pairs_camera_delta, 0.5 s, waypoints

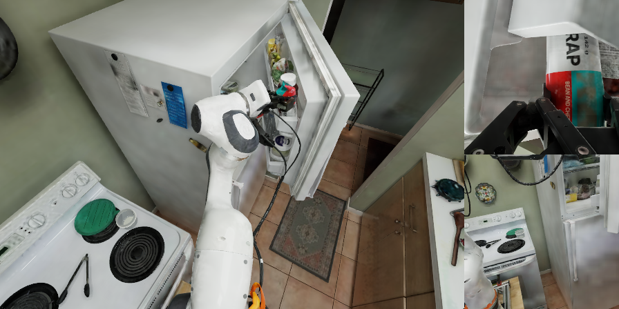R 181 -189 700, 79 -30 54, -61 -46 64, 47. Camera 1056, 1 -64 -77

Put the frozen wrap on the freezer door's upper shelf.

position x=+7 y=+7 z=+9 rotation rx=+1.1 ry=-2.6 rz=+1.8 grip=-40
